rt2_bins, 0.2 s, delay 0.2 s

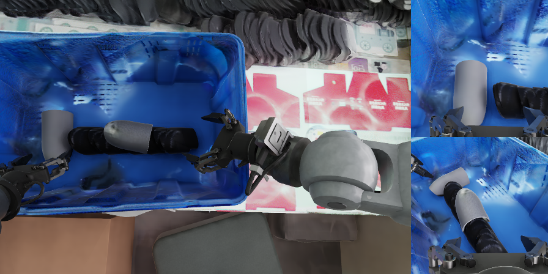R 571 36 245, 44 51 -74, 73 -69 -4, 89. L 629 361 157, 51 -18 -84, -17 -98 10, 89. Camera 462 98 823, 17 -14 -97, -27 -96 10

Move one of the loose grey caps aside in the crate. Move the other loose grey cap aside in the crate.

0 135 138 124 126 131 137 0 135 134 125 129 132 128 0
